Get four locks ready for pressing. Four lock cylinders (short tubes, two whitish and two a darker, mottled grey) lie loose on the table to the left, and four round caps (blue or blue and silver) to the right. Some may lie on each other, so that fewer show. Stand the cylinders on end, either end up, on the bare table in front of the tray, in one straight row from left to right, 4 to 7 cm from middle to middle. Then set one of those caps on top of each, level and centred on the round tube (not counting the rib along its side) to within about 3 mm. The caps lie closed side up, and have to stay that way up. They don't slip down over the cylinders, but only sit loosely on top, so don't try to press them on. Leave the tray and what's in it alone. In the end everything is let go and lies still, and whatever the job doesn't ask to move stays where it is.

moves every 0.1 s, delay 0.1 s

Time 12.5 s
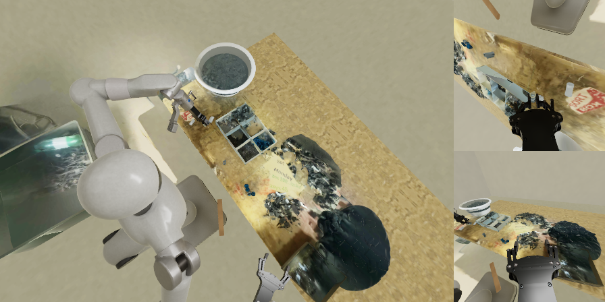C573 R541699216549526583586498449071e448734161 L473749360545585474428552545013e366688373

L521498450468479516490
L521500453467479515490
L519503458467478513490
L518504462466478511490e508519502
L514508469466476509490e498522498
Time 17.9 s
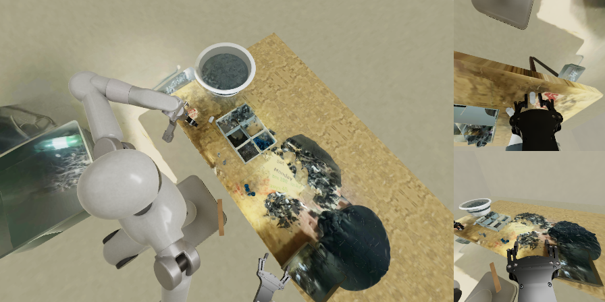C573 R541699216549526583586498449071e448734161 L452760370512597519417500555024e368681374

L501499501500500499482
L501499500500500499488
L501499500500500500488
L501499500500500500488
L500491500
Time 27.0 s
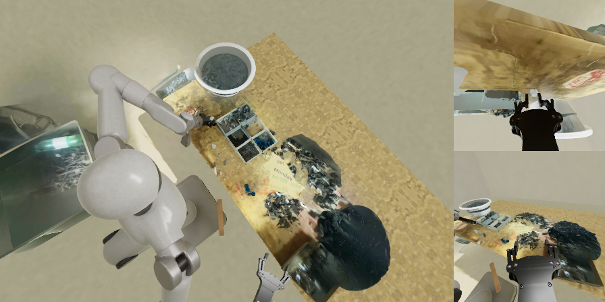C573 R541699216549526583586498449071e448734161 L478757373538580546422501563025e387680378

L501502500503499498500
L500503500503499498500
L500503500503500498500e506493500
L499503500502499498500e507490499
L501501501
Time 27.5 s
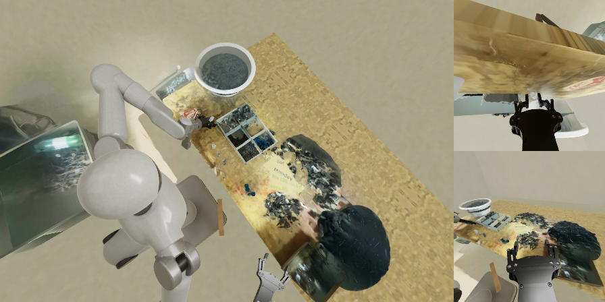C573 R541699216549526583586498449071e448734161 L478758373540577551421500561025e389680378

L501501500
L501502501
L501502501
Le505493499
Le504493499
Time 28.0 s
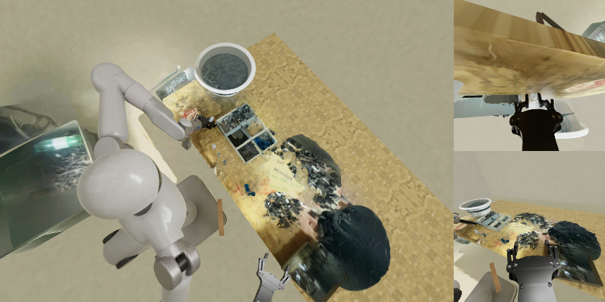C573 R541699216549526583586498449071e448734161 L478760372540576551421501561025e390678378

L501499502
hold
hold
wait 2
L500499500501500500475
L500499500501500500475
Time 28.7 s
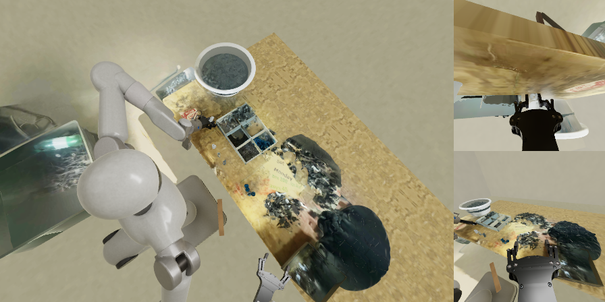C573 R541699216549526583586498449071e448734161 L478760373540576551421501561020e391677378

L500500500500500500486
L500500500500500500486
L500500500500500500486
L498492499
L497483499
L490481496488492500490
L483483492477484501490
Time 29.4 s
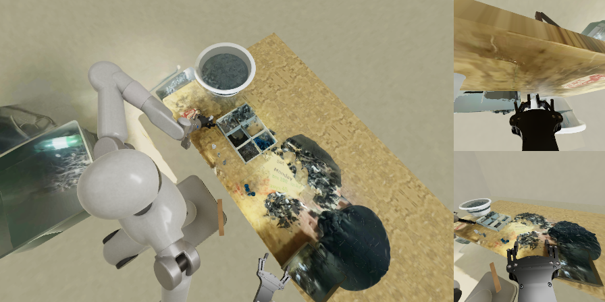C573 R541699216549526583586498449071e448734161 L476756372538578549420502559015e388676378

L487481489469477500490
L491483483464473500490
L501486479463472498490
L507491475463472498490
L510497473462472499490e496505500
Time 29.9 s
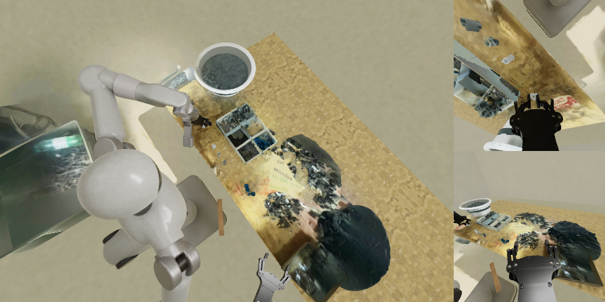C573 R541699216549526583586498449071e448734161 L471749360524597505403523510014e378677376

L511500473462471499490e494509500
L508505479463471498490
L505508482462472496490
L500509490467475496490
L497510497473479496490
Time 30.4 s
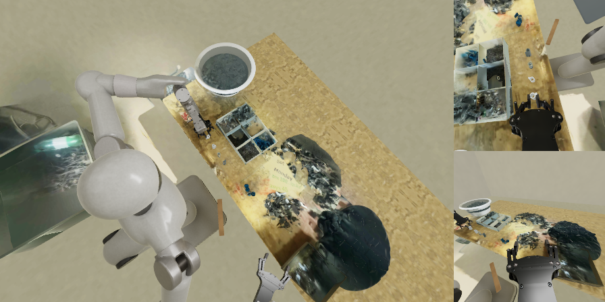C573 R541699216549526583586498449071e448734161 L476749346539580454416512448014e372683375

L497508499482486497490
L497507501489491499490
L500503500495495499490
L499503501
hold
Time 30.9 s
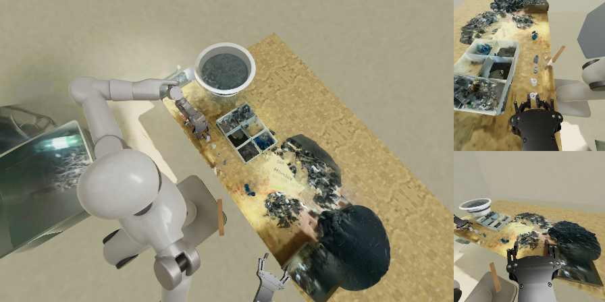C573 R541699216549526583586498449071e448734161 L475752346552565445428500431014e365687373

hold
hold
R501506512501497502461 L499502500504500496490
R501511524501494504461 L500504501508500491490
R500518543501491507473e509491491 L499505500508500490506
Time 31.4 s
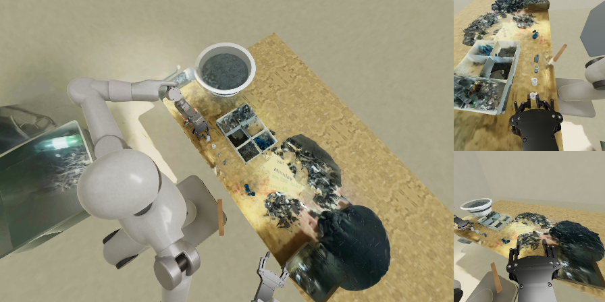C573 R541701219547526584587500451050e449734161 L476752346556565448428507431014e363687372

R500524557502489509492e515490490 L498507499508500491500
R497530563500488510500 L498506499505500495500
R496527565500489510500 L498505498
R494524567499490509500 L500503500500500500514
R493523567498491508500 L500503500
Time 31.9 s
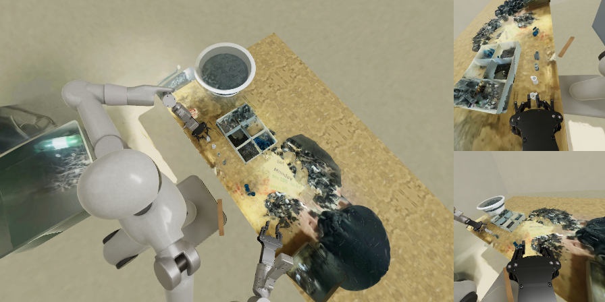C573 R541715248527531591593517467033e461732159 L475755346562563454430520432016e359688369

R490522566495492508500e549489501 L500501500500500500512
R489522565493492508500e557481502 L500501501500500500505
R486528561486492507500 L494496507
R485528559483492506500 L487491514
R485521548480492502500e573458522 L481486523495498499540
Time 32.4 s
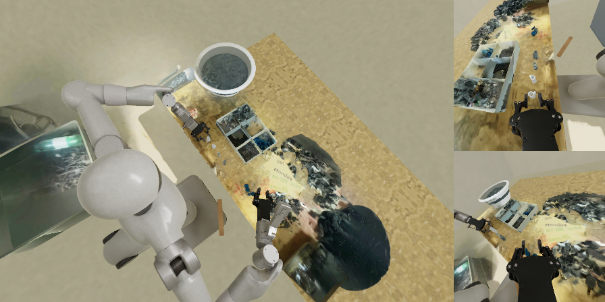C573 R535730281508548587592530475033e487726163 L473754347562563453429519432030e357688368

R487516537478493500500e566467534 L478484527490497499540
R490515523476493496500 L471485535486495498529
R485511521476491495500 L466485539484494496510
R485507516477490493500e549445541 L468490538486493497500
R489508508475490490500e543433541 L473494532489494497500
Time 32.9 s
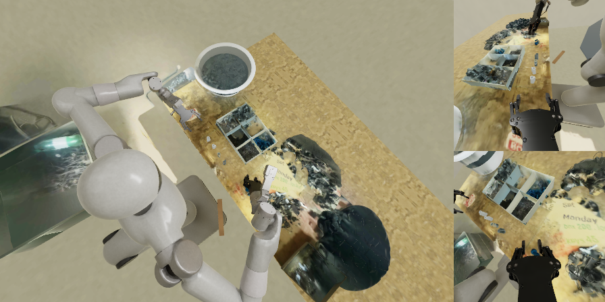C573 R525743295495578563594524477033e515712180 L459746362567549444434506425070e350689363

R491511500471488485500e537420548 L481496522492496498500
R492513497469484480500e530410560 L487499515495497499500
R499512492469483476500e519408564 L494499507
R506511489470483474500e507411567 L497501502e500495500
R511503492480487478500e498434552 Le501495501
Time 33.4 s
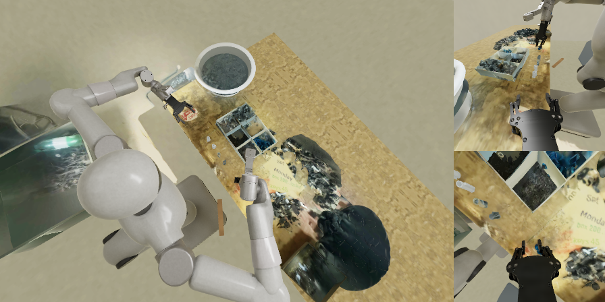C573 R518753293504597522600498493033e529684200 L452744371572541443438500422070e348689362

R509498498490492485500
R503499500496497494500
hold
hold
hold
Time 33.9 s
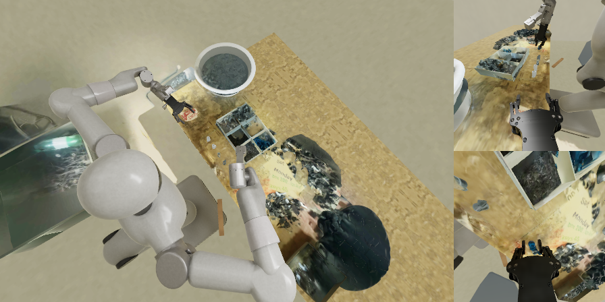C573 R520753292519598509598481504033e528668213 L452744370571541443438500422070e348688362

hold
hold
R502507497
R504513494
R501515492
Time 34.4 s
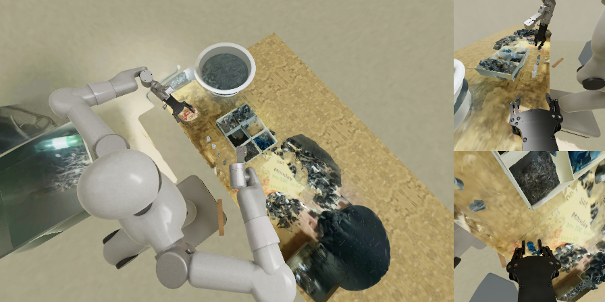C573 R522755292520598509598479505033e528668213 L452744370571541443438500422070e348688362

R500512492e498495497
R499508495e496487499
R502502497
R501500499500499500467
R499501499500500501467
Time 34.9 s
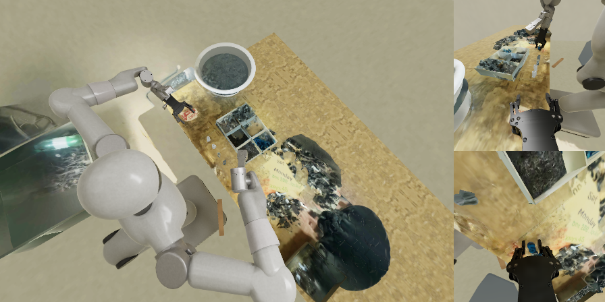C573 R522759289519598509598480505027e528668212 L452744370571541443438500422070e348688362

R499501500500500501480e499495501
R499501500500500500483e499495501
R500500500500500500483
R500500500500500500483
R498493502
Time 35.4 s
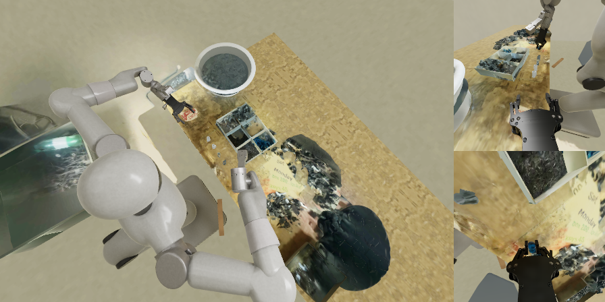C573 R522759289519598509598481505018e528666212 L452744370571541443438500422070e348688362

R498485505
R487481520506499501490
R474480533511498502490e492477511
R460481543514496504490e491477518
R455479550516496504490
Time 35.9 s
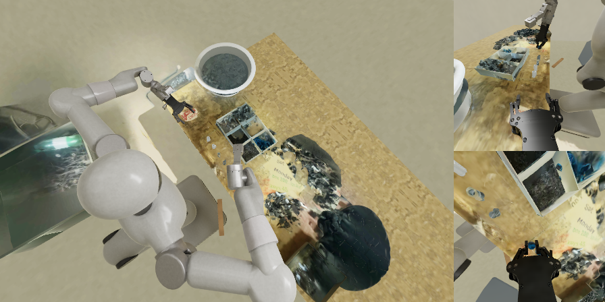C573 R514752299514597519599485504018e526662215 L452744370571541443438500422070e348688362

R450483553518496505490
R449487553518496505490
R448496552517496507490
R448501553517497508490e507537534
R454506545514497507490e507542533
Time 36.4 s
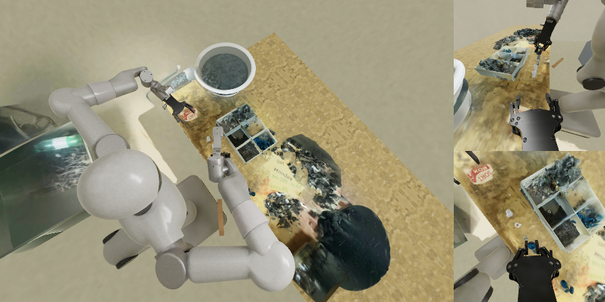C573 R490745327504586551600493505018e525662228 L452744370571541443438500422070e348688362

R458510538511498507490
R472508526507499505490
R482506517505498503490
R492503509503499501490
R496502502e500507502
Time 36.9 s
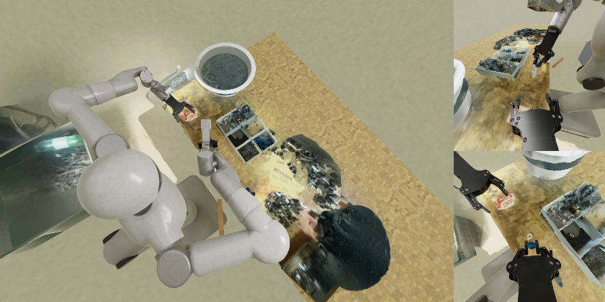C573 R475747342496576565600500507018e526675239 L452744370571541443438500422070e348688362

Re501505500
hold
hold
hold
R501501508500500500505
R501502515
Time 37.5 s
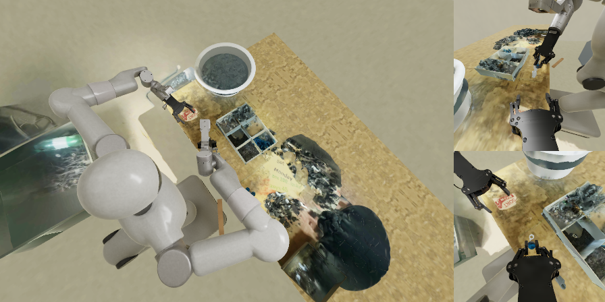C573 R475748343496576565600500507018e526677240 L452744370571541443438500422070e348688362

R498505515500500500508
R497508512
R497508506500499500509
R497507501
R498504500
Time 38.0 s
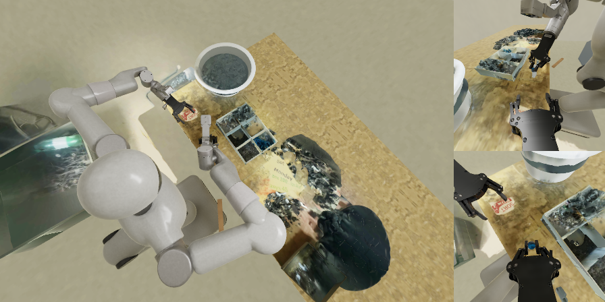C573 R475750349496576565600499507019e525678245 L452744370571541443438500422070e348688362

R498503500
R498501500
R498501500
R498501500
R498501500
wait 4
R499500500
hold
R499500499500500500514
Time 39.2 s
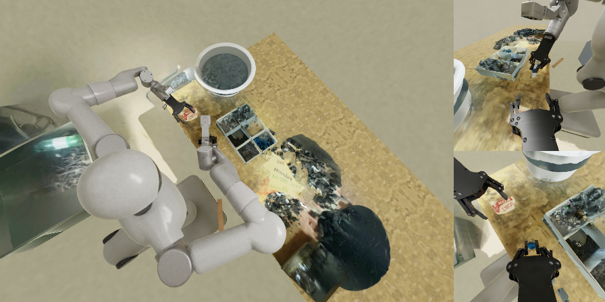C573 R475751349496576565600499507019e525679245 L452744370571541443438500422070e348688362

R500500499500500500514
R500500499500500500509
hold
hold
hold
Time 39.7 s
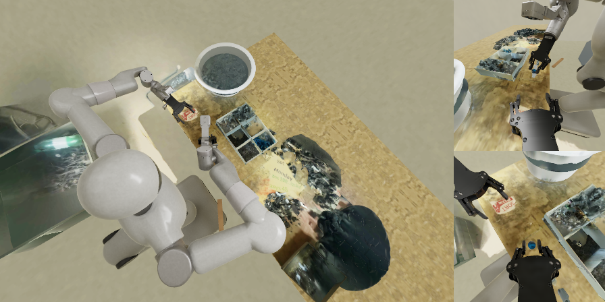C573 R474751349495576565600500508031e525678244 L452744370571541443438500422070e348688362

hold
R500491500
R500483500
R512482485
R523487469500499500500
R535492454500499501500e518507436
R542494446501499500500e514514421
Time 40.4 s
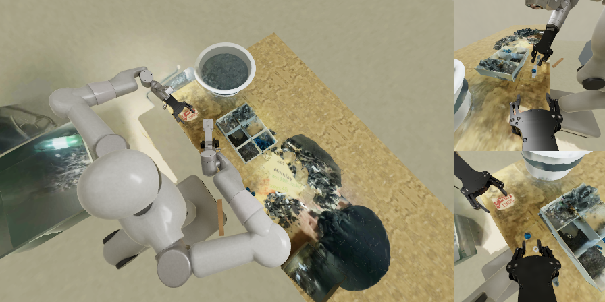C573 R480745340494576564600500509031e527676233 L452744370571541443438500422070e348688362

R545501443500499501500
R545505444
R547508445500500500500
R548509445e478519423
R549509444500501500500e471520428
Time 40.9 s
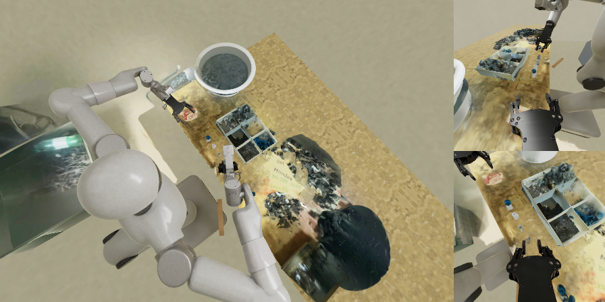C573 R501747312491576565599499515031e527682194 L452744370571541443438500422070e348688362

R547511443499501501500
R541510451
R537508459500501501500
R525504473
R518503483
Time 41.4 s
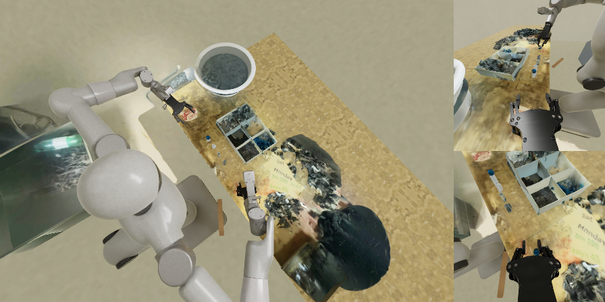C573 R520752288489576564599500517031e513687169 L452744370571541443438500422070e348688362

R508501493
R504500497
hold
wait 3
R502507500
R502515499
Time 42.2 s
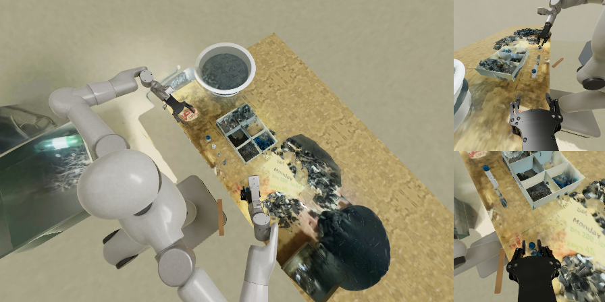C573 R523753284490576564599500516031e511687166 L452744370571541443438500422070e348688362

R501517498
R499515499
R500510500
R499507500
R500504500499500500469
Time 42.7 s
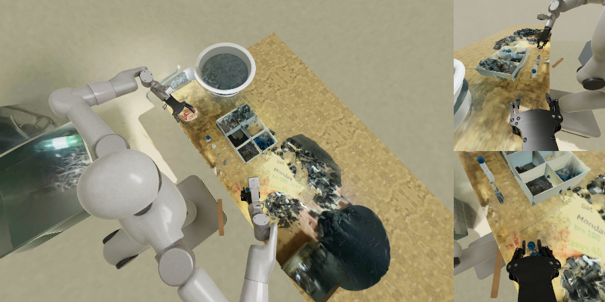C573 R523758284490576564599500516031e511688167 L452744370571541443438500422070e348688362

R500502500499500500469
R500501500500500500481
R500501500500500500483
R500501500500500500483
R500501500500500500483
R500493500
R500485500
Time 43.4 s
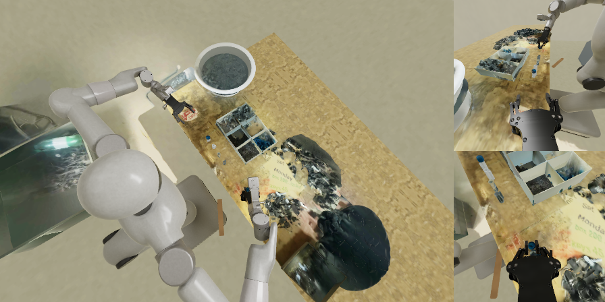C573 R523759284490576564599500516018e512688167 L452744370571541443438500422070e348688362

R488481514
R475482528
R460483541
R454483548
R450484551500497499490e532513554
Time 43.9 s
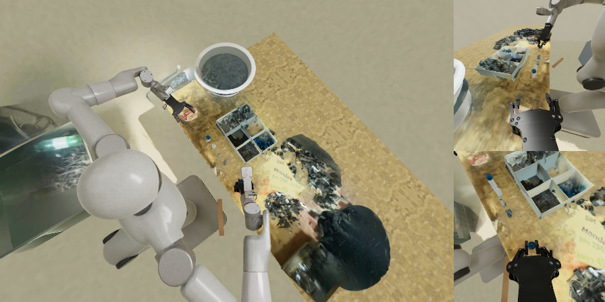C573 R513751296491576564599500513018e518687176 L452744370571541443438500422070e348688362

R449485551500497499490e529519561
R445492551500497502490
R448495552500497501490
R458499547
R464502541e502516557
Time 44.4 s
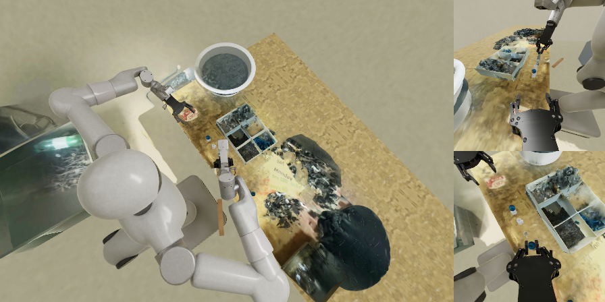C573 R491746322491577564599500514018e530692206 L452744370571541443438500422070e348688362

R476503528e499516539
R481504518
R492502509
R496500503
hold
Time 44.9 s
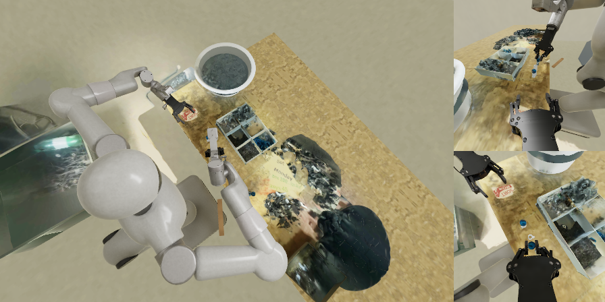C573 R483747332490577564599499516018e530697223 L452744370571541443438500422070e348688362

hold
R498501508500500500505
R497502515
R496505515501500500508
R496508512
R497508506500499501509
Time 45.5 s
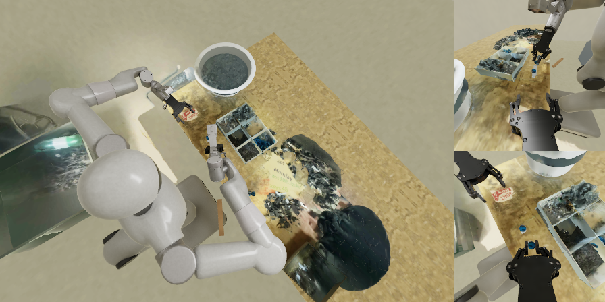C573 R482749338491576564599499515019e530697227 L452744370571541443438500422070e348688362

R498506502
R500503500
hold
hold
hold
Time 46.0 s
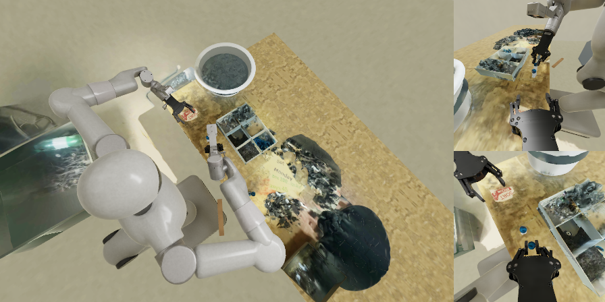C573 R482751339490576564599500516019e530699228 L452744370571541443438500422070e348688362

R499500500500500500514
R500500500500501500512
R500500500500500500507
hold
hold
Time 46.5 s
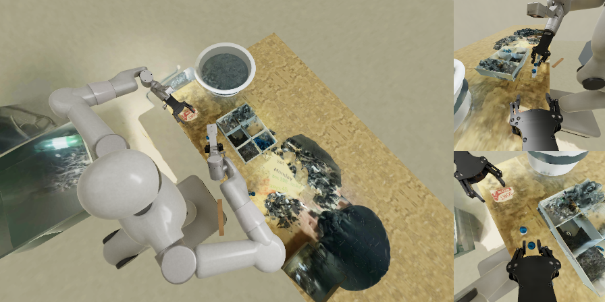C573 R481751339490576564599500516030e530699228 L452744370571541443438500422070e348688362

hold
R500492500
R500483500
R514482486497499502500
R527488470493497504500
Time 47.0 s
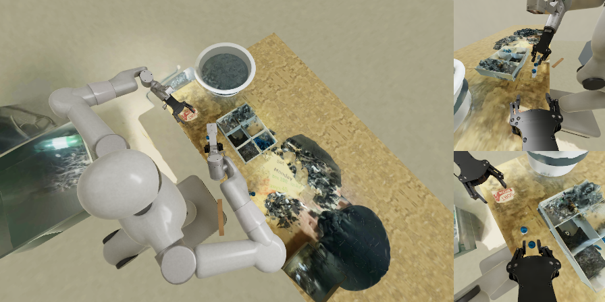C573 R481748337488577563599502517030e530697226 L452744370571541443438500422070e348688362

R546492457490497504500
R554493451489496504500
R558494449491498504500
R556496448492498505500
R554500447497498509500
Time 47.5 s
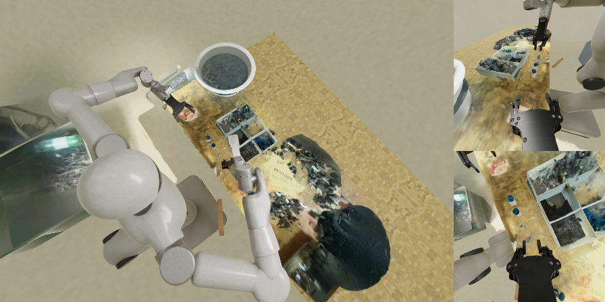C573 R502745313475585546596514525030e530691205 L452744370571541443438500422070e348688362

R555503445500497513500e486486450
R559508442504497520500e485496456
R560510442507498525500
R553514447505499524500
R543516458502500520500
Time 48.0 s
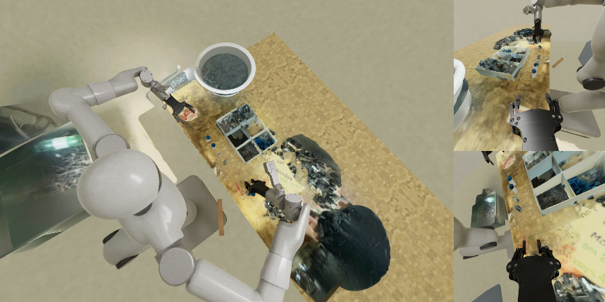C573 R527747287446569547584541535030e525687188 L452744370571541443438500422070e348688362

R523511479501500511500
R515505491499501502500
R504497499
R503498499
R501497501
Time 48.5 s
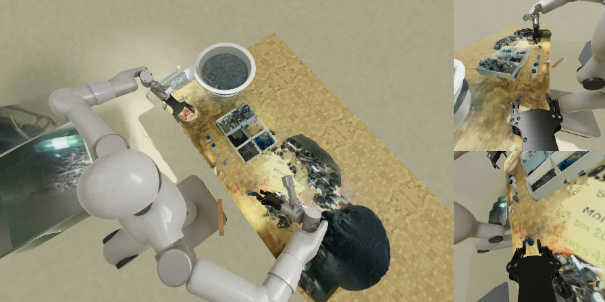C573 R535752278436560549577553535030e527683191 L452744370571541443438500422070e348688362

hold
hold
R496505501
R492511501499500500500
R490513501
R491512500
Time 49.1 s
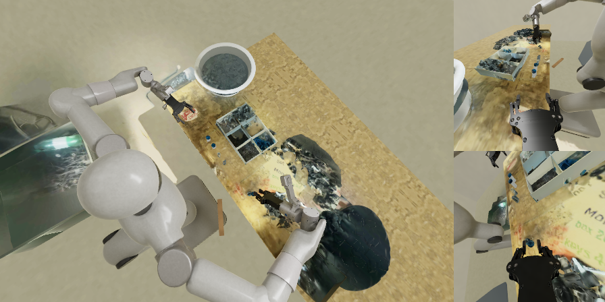C573 R534754279437560548577553536030e527683192 L452744370571541443438500422070e348688362

R493508499
R495506499
R498503499500500500471
R499502499500500500471
R500501499500500500483
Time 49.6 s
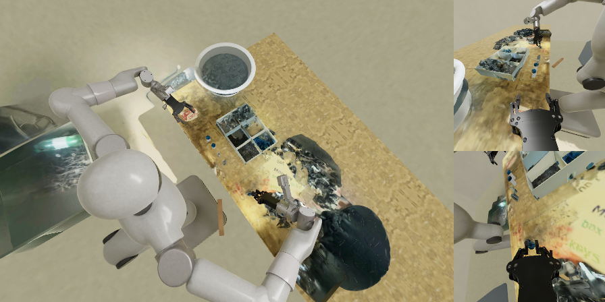C573 R531756279436560548577553536009e527684191 L452744370571541443438500422070e348688362

hold
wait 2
R502494499
R504486499
R491482512500499494500e498486497
R477483525500499489500e497484495
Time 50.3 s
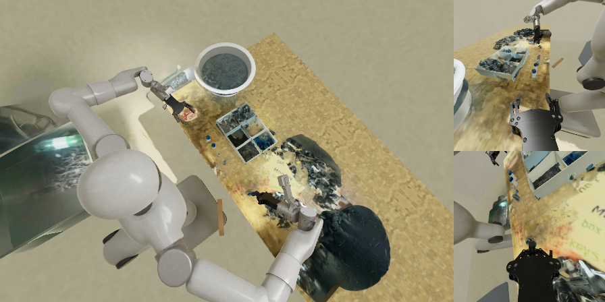C573 R531754280437561548578552535000e526683191 L452744370571541443438500422070e348688362

R461481535499497486500
R454481541499496484500
R450481544499495483500
R450483544498496482500e508498526
R450488546498496481500e511502538
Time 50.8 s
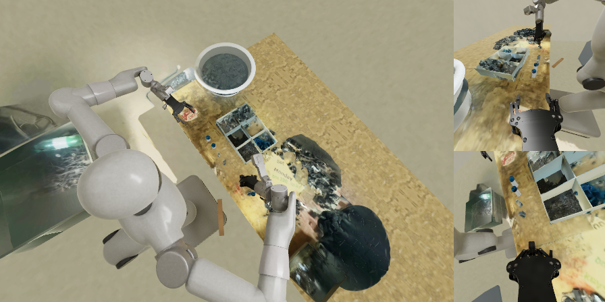C573 R513746299456578544589530535000e527676195 L452744370571541443438500422070e348688362

R447494547499495482500
R455501540498494484500
R462503535499495485500
R475505525499497489500
R482505516499496494500
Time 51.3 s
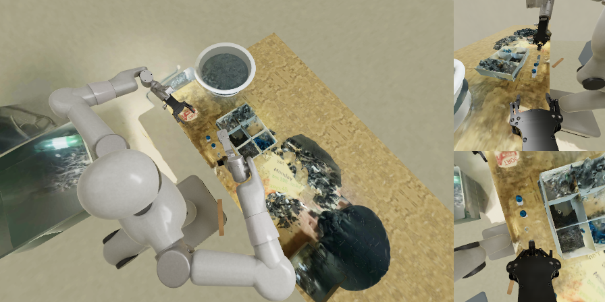C573 R494745320480589540592503539000e530674217 L452744370571541443438500422070e348688362

R493503508499498497500e496487515
R497501503e497488506
R502498501
hold
hold
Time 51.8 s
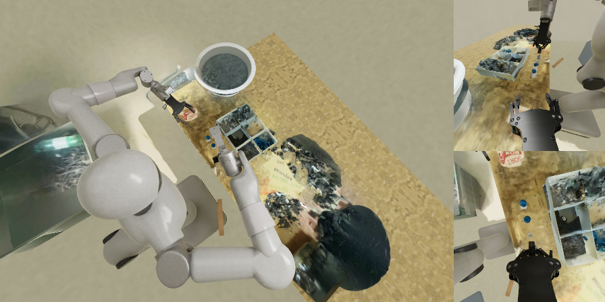C573 R490746323483590539591500541000e529672223 L452744370571541443438500422070e348688362

hold
R508500491501496499530
R517501481503492498530
R532502466504485499523
R542502455505478499506
R551503448505472500500
R553503447504469502500
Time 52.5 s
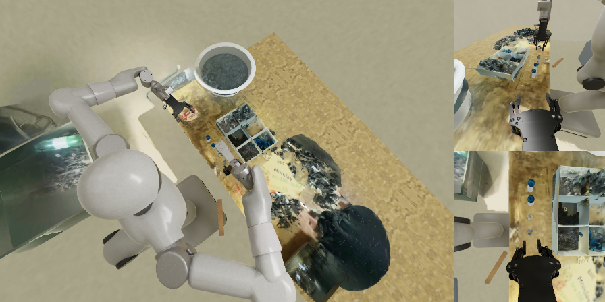C573 R502747308472588538574494567029e528671207 L452744370571541443438500422070e348688362

R554505449502467502500e499516479
R553506450501465502500e503518497
R543511458499470502500
R537514466499476499500
R523512478499483498500
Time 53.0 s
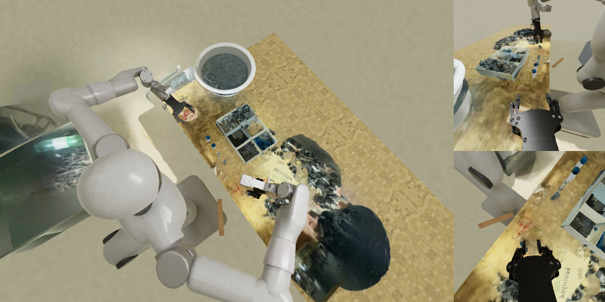C573 R526750283452586516521493598029e528674200 L452744370571541443438500422070e348688362

R518506486499490497500e498481515
R508501495500495498500
R504500499
hold
hold
